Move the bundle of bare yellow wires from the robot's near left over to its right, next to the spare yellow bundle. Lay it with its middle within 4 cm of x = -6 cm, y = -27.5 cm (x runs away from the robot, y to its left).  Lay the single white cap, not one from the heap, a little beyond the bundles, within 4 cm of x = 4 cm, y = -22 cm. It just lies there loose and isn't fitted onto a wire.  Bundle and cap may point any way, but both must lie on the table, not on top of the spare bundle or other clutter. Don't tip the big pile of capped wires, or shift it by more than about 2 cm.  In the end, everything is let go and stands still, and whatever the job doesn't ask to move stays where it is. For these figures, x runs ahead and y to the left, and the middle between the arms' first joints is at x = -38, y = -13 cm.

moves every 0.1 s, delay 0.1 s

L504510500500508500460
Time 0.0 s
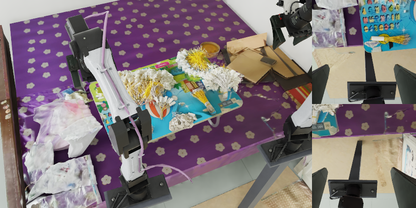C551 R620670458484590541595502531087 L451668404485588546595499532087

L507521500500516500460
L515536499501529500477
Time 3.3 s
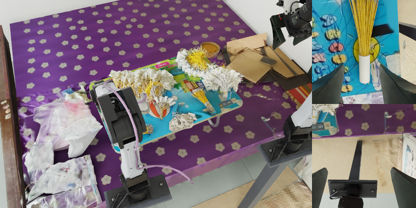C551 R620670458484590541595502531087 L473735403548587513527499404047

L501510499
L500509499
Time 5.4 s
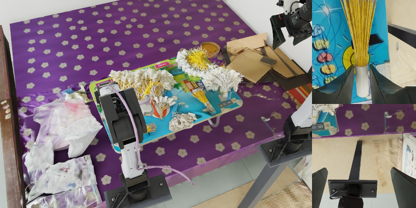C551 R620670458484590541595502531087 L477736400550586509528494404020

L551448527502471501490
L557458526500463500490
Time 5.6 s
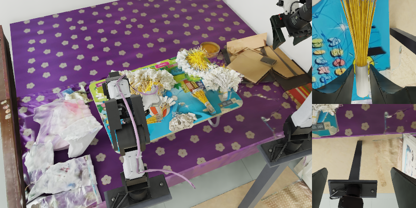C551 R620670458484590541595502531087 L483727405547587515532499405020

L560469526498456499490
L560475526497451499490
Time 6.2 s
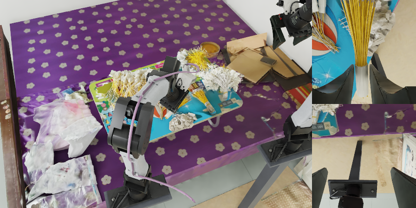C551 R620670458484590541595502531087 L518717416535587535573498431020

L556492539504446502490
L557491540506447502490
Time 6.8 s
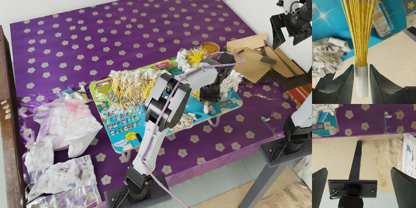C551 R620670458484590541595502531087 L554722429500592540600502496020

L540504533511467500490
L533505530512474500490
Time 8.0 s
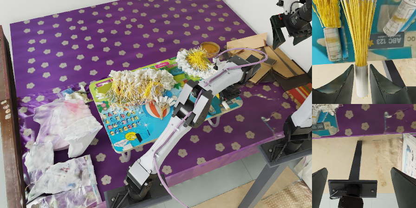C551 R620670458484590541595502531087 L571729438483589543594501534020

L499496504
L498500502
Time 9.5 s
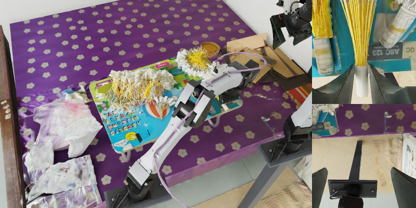C551 R620670458484590541595502531087 L572735441483586548594499535020

L495515498498501502490
L494512498497501502490
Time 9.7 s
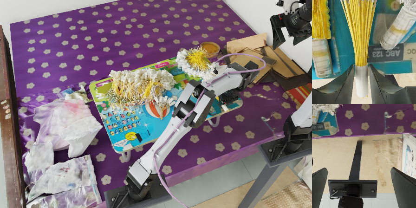C551 R620670458484590541595502531087 L572737441483586548594499535020

L494508499498501502490
L495508499
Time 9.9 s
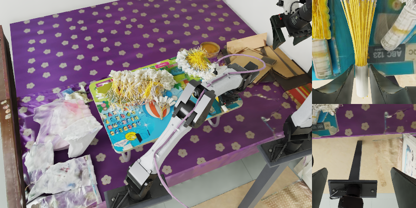C551 R620670458484590541595502531087 L572738441483586547594499535020

L495508498
L495508499
L496506498
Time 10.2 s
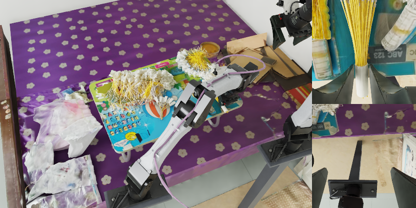C551 R620670458484590541595502531087 L572738441483586547594499535020

L497503499
L498502500
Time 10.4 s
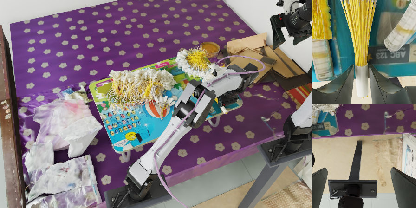C551 R620670458484590541595502531087 L571739440482587547594501534020

hold
hold
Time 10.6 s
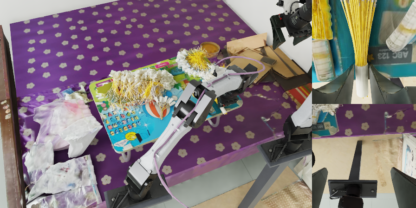C551 R620670458484590541595502531087 L571740440482587546594502534020

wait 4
L500499501499500499516
L500499500499500499515
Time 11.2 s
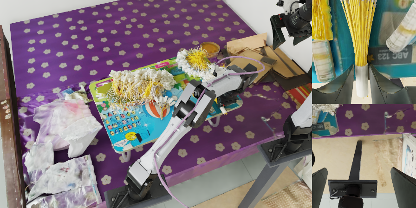C551 R620670458484590541595502531087 L571740440482587546594502534021

L500499500500500499513
hold
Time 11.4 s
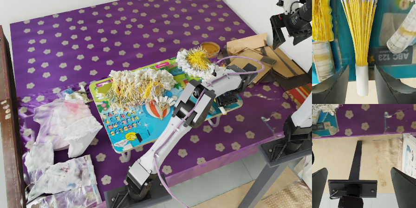C551 R620670458484590541595502531087 L570740441482587546594501534034

L501499499
L501498499
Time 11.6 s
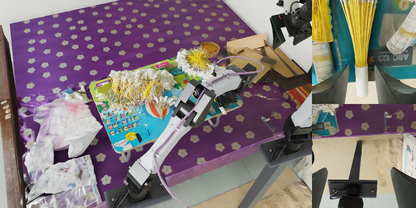C551 R620670458484590541595502531087 L570740441482587546594501534034

L501489499
L501481498
L496461497500496499500
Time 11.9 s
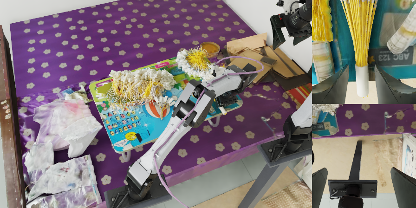C551 R620670458484590541595502531087 L570740441482587546594501534034

L494443498502492497500
L475448496503474494500
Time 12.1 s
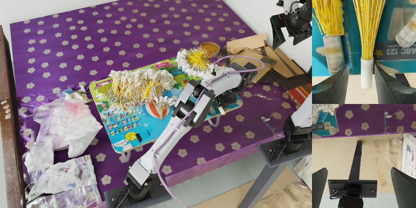C551 R620670458484590541595502531087 L568738438479588543594506534034

L453462491503458492500
L439479489504450492500
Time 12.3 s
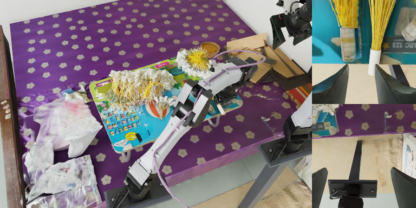C551 R620670458484590541595502531087 L563730436474589538590508544034

L438489489505448492500
L451498489505456493500
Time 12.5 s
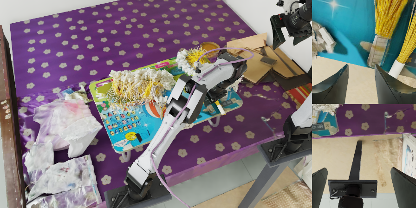C551 R620670458484590541595502531087 L554729434468589531580508560034

L463504489504464493500
L476502492504474494500
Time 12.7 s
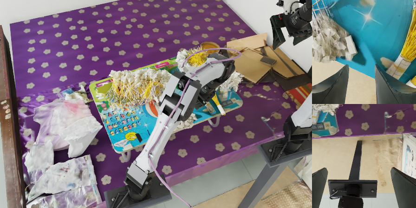C551 R620670458484590541595502531087 L543729432461589523563507577034

L485498495505481495500
L495492500505489495500
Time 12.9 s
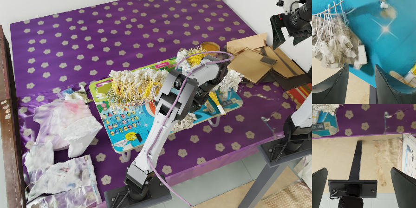C551 R620670458484590541595502531087 L538733430459590516551508586034

L500489501505493496500
L501488502504496497500
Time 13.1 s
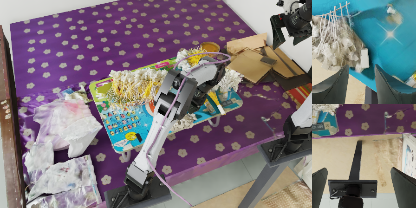C551 R620670458484590541595502531087 L536734429459590515545506589034

L501488502504497497500
L501488502504497497500
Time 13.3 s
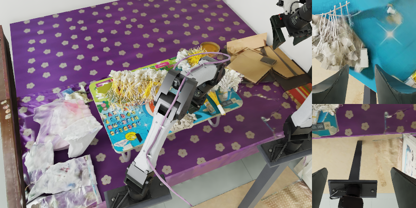C551 R620670458484590541595502531087 L536734429459590514545506589034

L501487502504497497500
L500489502503498498500
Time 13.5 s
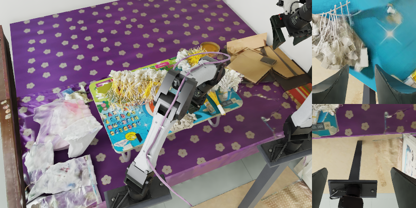C551 R620670458484590541595502531087 L536733429460590515544504590034

L500494501
hold
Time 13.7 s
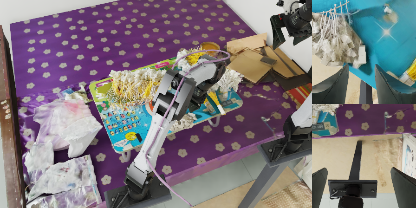C551 R620670458484590541595502531087 L537731429461591516543502590034

hold
hold
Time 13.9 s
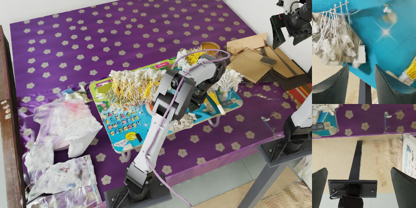C551 R620670458484590541595502531087 L537730430461591517543501590034

L501509500500501500487
L502516499500501500487
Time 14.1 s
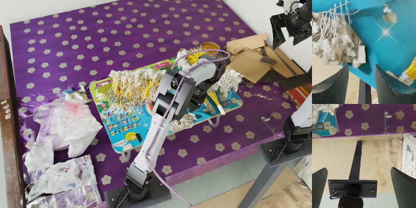C551 R620670458484590541595502531087 L537731430462591517543501591032

L501519498499501501493
L501517497
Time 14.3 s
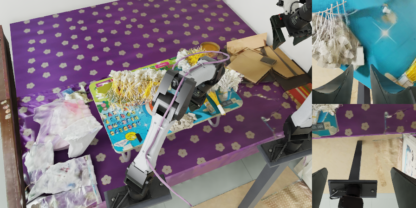C551 R620670458484590541595502531087 L537732430462591518543500591022

L502516498
L501517497499502501500
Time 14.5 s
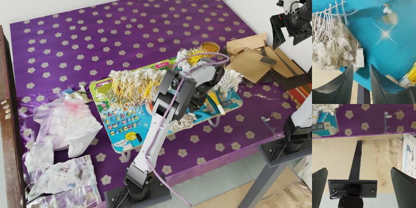C551 R620670458484590541595502531087 L537734430462591518543500591022

L501517496498502502500
L501517495498502502500
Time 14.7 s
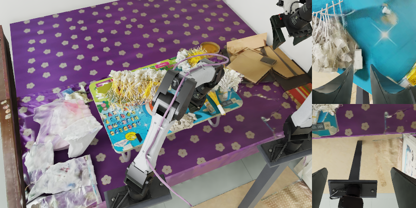C551 R620670458484590541595502531087 L537736430463591519542499591022

L502516497498502502500
L502517496498503502500
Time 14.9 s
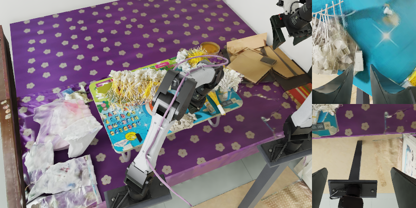C551 R620670458484590541595502531087 L537737430463591519542499591022

L502515496497503502500
L501513495497503503500
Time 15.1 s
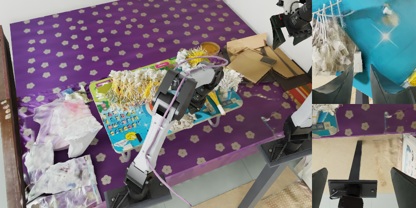C551 R620670458484590541595502531087 L537738430463591519542498591022

L501512495497503503500
L501512495497502503500
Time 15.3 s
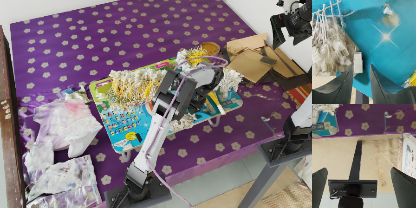C551 R620670458484590541595502531087 L537738430463591519542498591022

L500512495497502503500
L500512496497502503500
L499512496497502503500
L499510497497502502500
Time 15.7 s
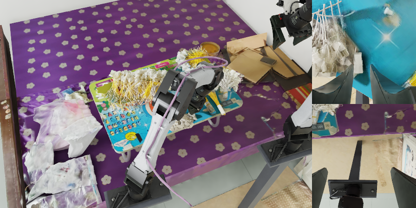C551 R620670458484590541595502531087 L537738430463591519542498591022

L500506498
L500503499
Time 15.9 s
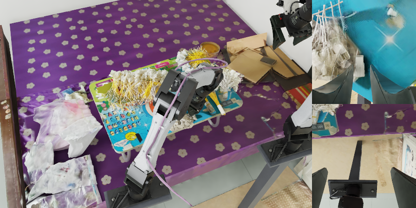C551 R620670458484590541595502531087 L537740430462591518543500590022

hold
hold
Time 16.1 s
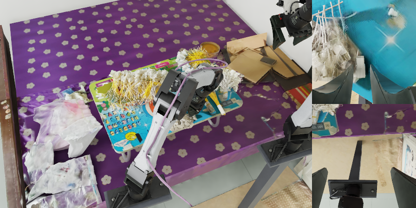C551 R620670458484590541595502531087 L537741430462591517543501590022

hold
L501500500500500500485
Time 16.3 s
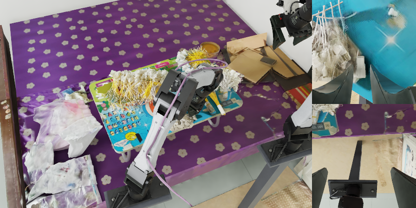C551 R620670458484590541595502531087 L537741430462591517544501590022

L501500500500500500485
L501500500500500500492
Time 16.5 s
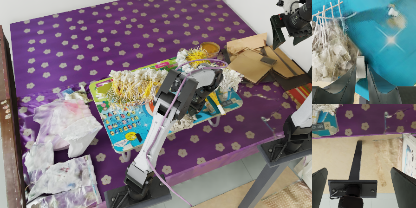C551 R620670458484590541595502531087 L537741430462591517544501590013

hold
hold
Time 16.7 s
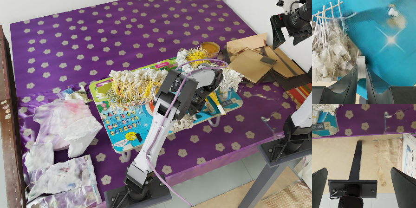C551 R620670458484590541595502531087 L537741430462591517544502590010

hold
L501492502
L501484503
L504469515502509500490
L506457527503518499490
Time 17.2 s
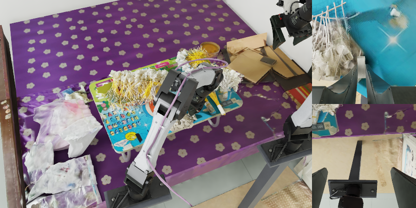C551 R620670458484590541595502531087 L536739429461591516545503589010

L506459539504532499504
L503467544503542501500
